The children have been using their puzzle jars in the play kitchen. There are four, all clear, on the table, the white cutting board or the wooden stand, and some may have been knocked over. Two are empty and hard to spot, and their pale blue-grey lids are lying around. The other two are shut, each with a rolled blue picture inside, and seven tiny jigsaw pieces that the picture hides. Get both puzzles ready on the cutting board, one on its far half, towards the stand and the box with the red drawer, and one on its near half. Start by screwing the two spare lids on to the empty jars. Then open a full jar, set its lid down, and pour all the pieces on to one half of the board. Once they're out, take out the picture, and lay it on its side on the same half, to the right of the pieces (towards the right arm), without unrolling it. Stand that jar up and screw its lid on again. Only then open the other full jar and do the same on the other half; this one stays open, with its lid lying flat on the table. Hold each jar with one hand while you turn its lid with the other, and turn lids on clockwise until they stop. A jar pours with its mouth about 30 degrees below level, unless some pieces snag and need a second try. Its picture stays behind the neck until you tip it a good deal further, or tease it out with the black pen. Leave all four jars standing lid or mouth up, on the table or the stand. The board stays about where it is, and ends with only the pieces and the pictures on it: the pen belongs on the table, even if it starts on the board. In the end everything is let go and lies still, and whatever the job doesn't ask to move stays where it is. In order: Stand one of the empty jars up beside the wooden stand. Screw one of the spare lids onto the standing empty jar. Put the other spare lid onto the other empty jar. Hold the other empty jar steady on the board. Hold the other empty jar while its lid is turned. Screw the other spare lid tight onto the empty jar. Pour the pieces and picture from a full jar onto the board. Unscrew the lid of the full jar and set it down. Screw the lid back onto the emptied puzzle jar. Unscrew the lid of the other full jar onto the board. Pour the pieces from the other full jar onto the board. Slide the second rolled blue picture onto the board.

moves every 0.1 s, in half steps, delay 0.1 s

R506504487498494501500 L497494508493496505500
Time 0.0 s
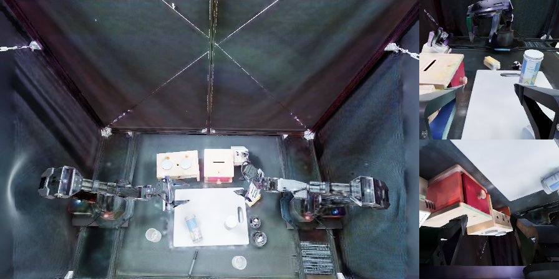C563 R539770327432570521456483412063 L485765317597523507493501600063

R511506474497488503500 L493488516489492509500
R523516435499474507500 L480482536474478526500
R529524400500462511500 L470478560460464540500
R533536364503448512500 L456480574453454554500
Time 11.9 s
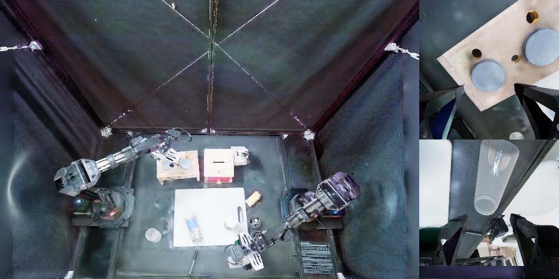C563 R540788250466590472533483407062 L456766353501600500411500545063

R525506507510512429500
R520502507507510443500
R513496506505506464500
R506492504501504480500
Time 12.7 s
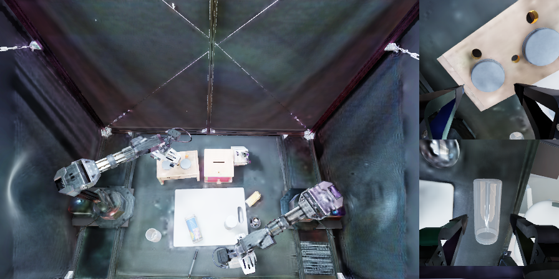C563 R547790250510598481518479404062 L456766353501600500411500545063

R493496503
R493496505
R497496503
hold
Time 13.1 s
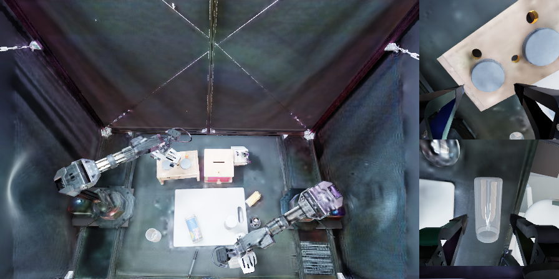C563 R546789251510598480517479404062 L456766353501600500411500545063

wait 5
R499496498
hold
R502518499502502499500
R506538498
R507560497
R515574494
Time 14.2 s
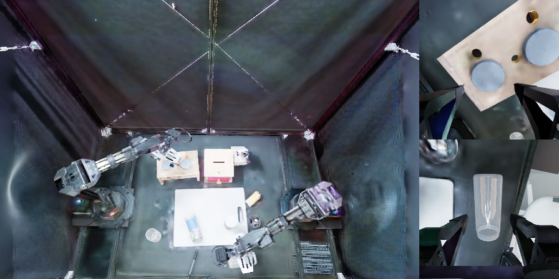C563 R545791250508598480515479404062 L456766353501600500411500545063

R517570493
R516562491
R517552493
R518544497503498497500
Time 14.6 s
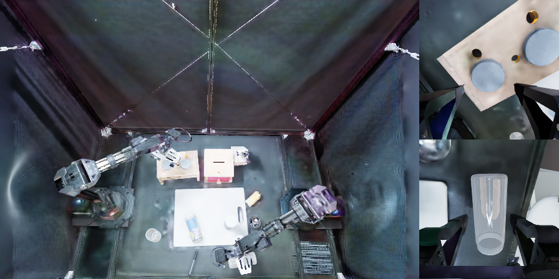C563 R545800249508598479514479403062 L456766353501600500411500545063

R519536499503498497500
R519534499503496497500
R515524500502496495500
R513516499503496497500
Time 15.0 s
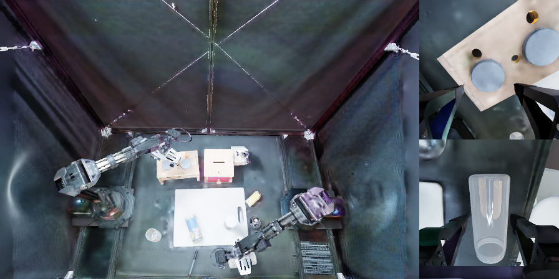C563 R545804248507598480514479403062 L456766353501600500411500545063

R513510499
R510508498
R510508498501498497460
R508508499500498500460
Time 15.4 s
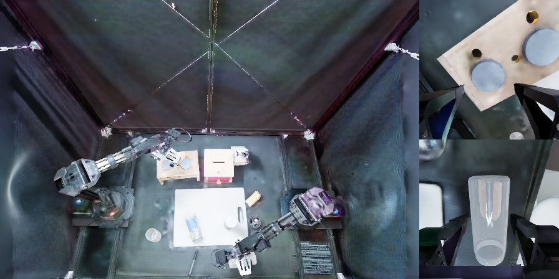C563 R545804248508598480514479403056 L456766353501600500411500545063

R508510499502498499460
R509508501501498497460
R511508500501496497460
R511510500501498497460
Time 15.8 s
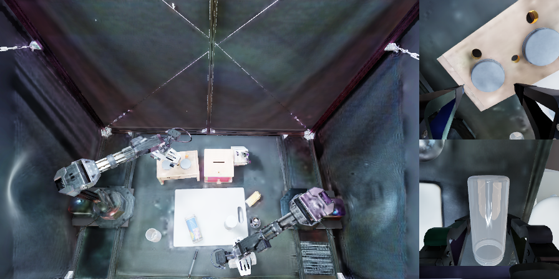C563 R545804248507598480514479403048 L456766353501600500411500545063

R509508501
R509508501
R506484500
R502462499501498502490
R491440506500498506490
R473424509498500512490
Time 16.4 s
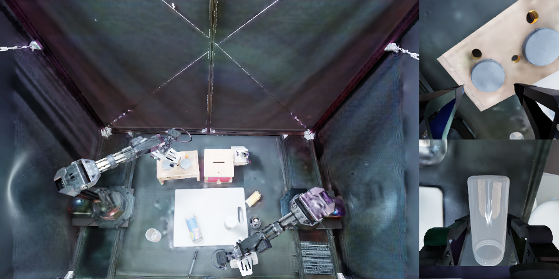C563 R547802248509598481516480403048 L456766353501600500411500545063

R431416528500502526490
R398412548502504538490
R366414569502508549490
R350420578503510555490
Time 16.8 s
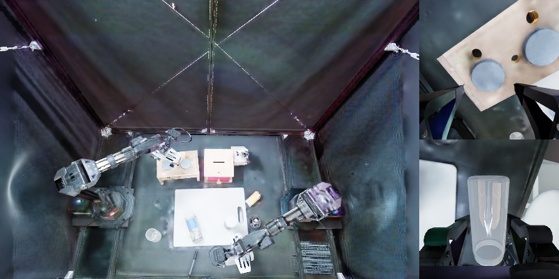C563 R537791253496598482519483403048 L456766353501600500411500545063

R343434585502510558490
R343446587503510555490
R344446589501512556490
R345446591499512556490
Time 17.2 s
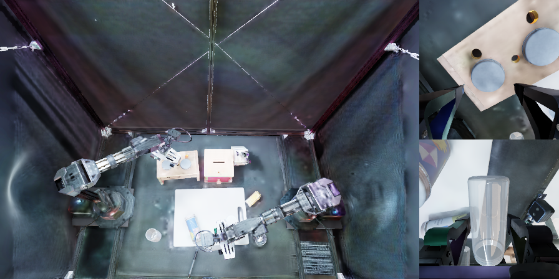C563 R513783266465593485519491402048 L456766353501600500411500545063

R345448591500514558490
R343446596498514559490
R343456596499514561490
R343462602500516563490
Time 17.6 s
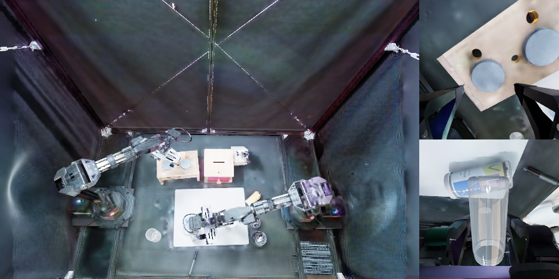C563 R488777281437577488515497401048 L456766353501600500411500545063

R346478604500518563490
R347486603500518565490
R350494604499518567490
R355498606499518567490
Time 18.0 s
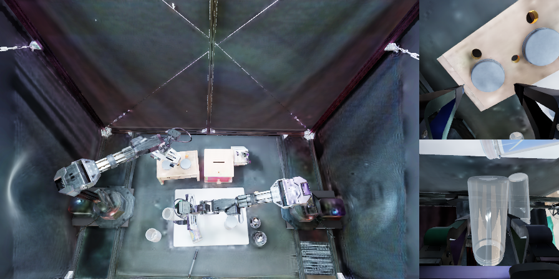C563 R462779296414550495507501400048 L456766353501600500411500545063

R365504602498518565490
R372510599497518562490
R404514582498514548490
R432516566498510538490
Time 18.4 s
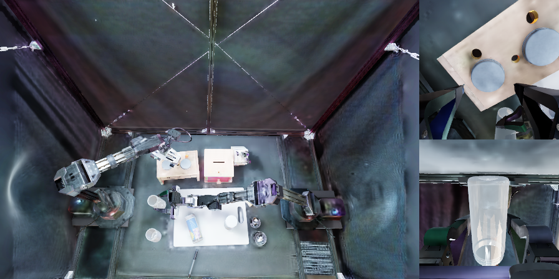C563 R440786311402519503497501400048 L456766353501600500411500545063

R461512542499506524490
R478508526500504515490
R490508519499502509490
R495514515
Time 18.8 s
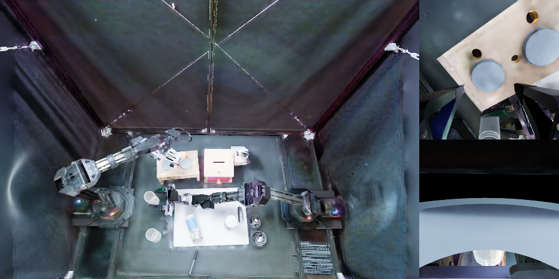C563 R434791315400506505495501400048 L456766353501600500411500545063

R498514516
R500510517
R501510519
R500512517
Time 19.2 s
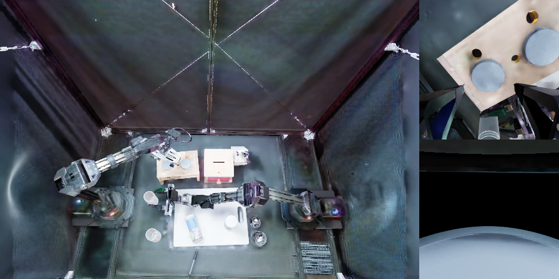C563 R433791315400503505495500400048 L456766353501600500411500545063

R500512517
R500510517
R501510519
R500510517
R501510519
R502512516
R503512518
R502508516
R502508514
R502510514
R502508514
R502508514
R502512516
R503508518
R502508514
R502510516
R501504513 L497518497
R502498510499502498490 L495540493497500503500
R500494506 L496544495
R502494504 L496544495
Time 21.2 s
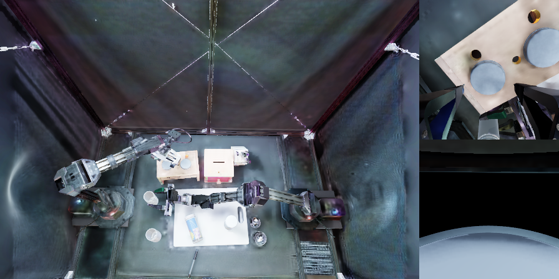C563 R433791315400504505495500400048 L456769353501600500411501545063

R501498502 L497536497
R502504504 L496532495
L496526495
R502502506 L496520495
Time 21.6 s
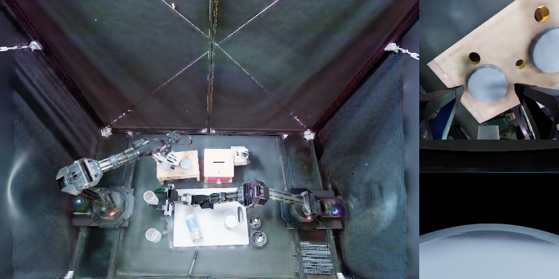C563 R433791316400504505494499400048 L456773353500600500411500545063

R501504502 L498512496498498501500
R501504502 L499504498500498500500
R501504502 L501502497500500500460
L499502498500500500460
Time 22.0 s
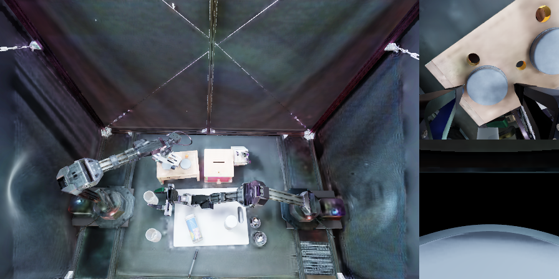C563 R433791316400504506494499400048 L456774353501600500411501545057

L499504498500500500460
L497504499500500500460
R502500504 L499502498500500500460
R502500504 L497504497
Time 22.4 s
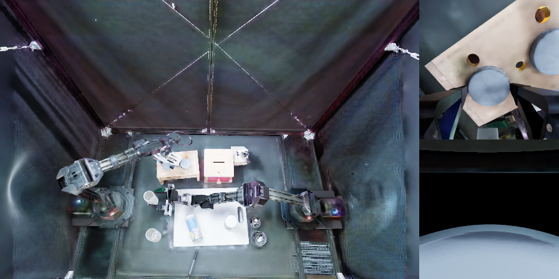C563 R433791316400504506494499400048 L456774353501600500411501545051

L497504497
R500502504 L499482498
L503458501501500497490
R502504504 L500444494
R502504504 L498440486502498495490
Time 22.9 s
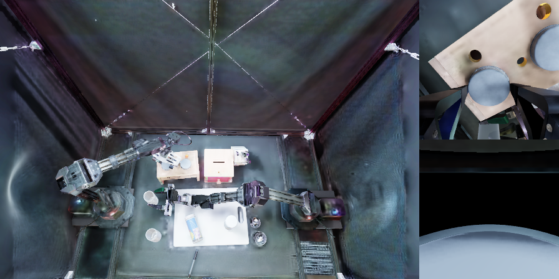C563 R433791316400504506494499400048 L455772353500600500411500545051

L475452443501494497490
L456464408502490499490
L436484375500490500490
L427500363499488503490
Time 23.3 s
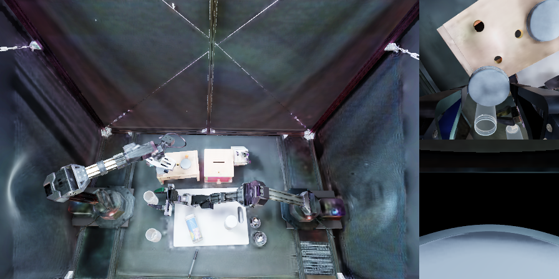C563 R433791316400504506494500400048 L450764342502600500408501540051

L433516376499490503490
L440528390499492503490
R500502504 L457540427
L473546455
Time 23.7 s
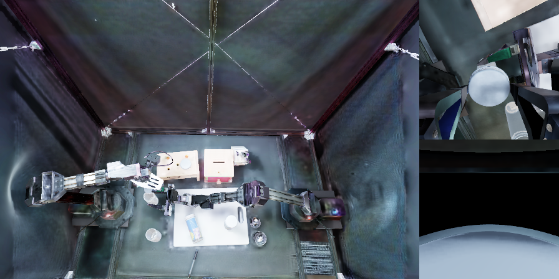C563 R433791316400504506494500400048 L439766320502600500406502533051

R500498504 L490540480
L499532492
L502520499
L498514501
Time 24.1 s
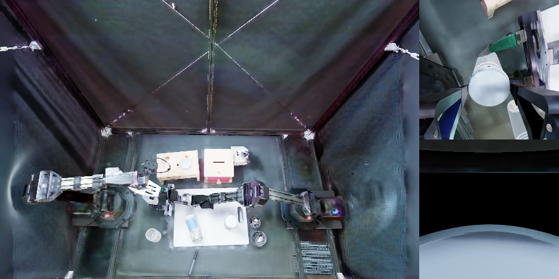C563 R433791316400504506494500400048 L437771316502600500406502533051

L497510499
L498508501
L498508501
L498506501
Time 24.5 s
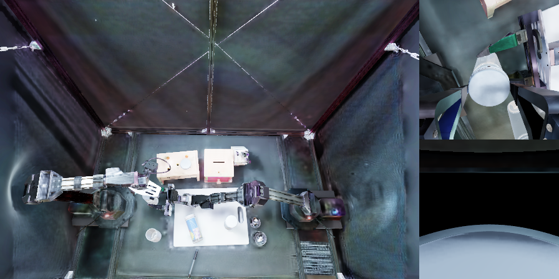C563 R433791316400504506494500400048 L437772316502600500406502533051

L500504500
hold
hold
hold
